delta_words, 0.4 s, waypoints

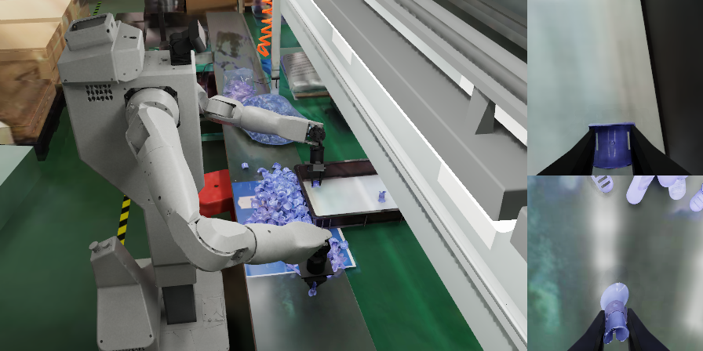R 161 1237 1183, -1 99 14, 99 -1 15, 18. L 219 1253 1768, -1 93 -37, -100 0 2, 28. Camera 1304, 0 56 83, 100 0 0

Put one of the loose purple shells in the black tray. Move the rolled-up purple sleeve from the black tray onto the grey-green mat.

R left 3 down 18 near 1 ccw 1 close 13 L right 2 down 18 near 2 cw 1 close 12
